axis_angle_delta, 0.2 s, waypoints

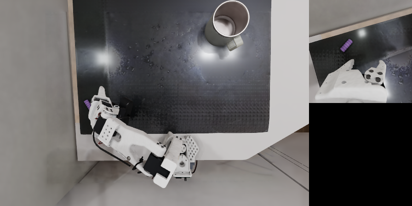R 132 237 63, 23 42 -88, 94 -33 9, 49. Camera 163 30 553, -8 9 -99, -3 -100 -8

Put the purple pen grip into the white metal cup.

position: -0.9 1.1 -0.5; rotation: -0.05 0.69 -0.72 5.7; gripper: 3.9
